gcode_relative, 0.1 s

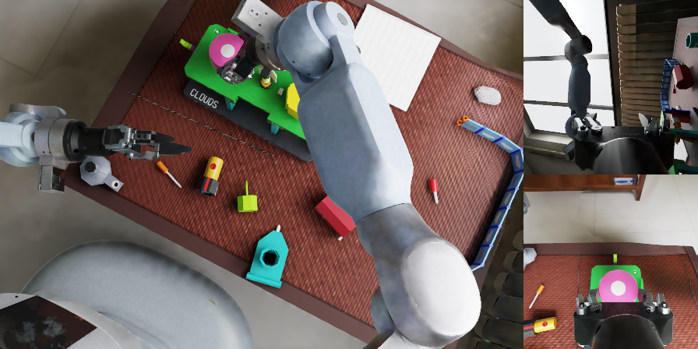R 562 49 146, 2 50 -86, 100 -3 1, 66. L 373 35 210, 37 -90 24, 9 -22 -97, 77. Camera 266 -169 1118, 13 7 -99, 45 -89 0

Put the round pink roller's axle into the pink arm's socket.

T1 G91 G1 X0.5 Y-0.4 Z-1.6 A-0.2 B0.0 C0.0 S24.5
T2 G91 G1 X0.0 Y0.0 Z0.0 A0.0 B0.0 C0.0 S76.9
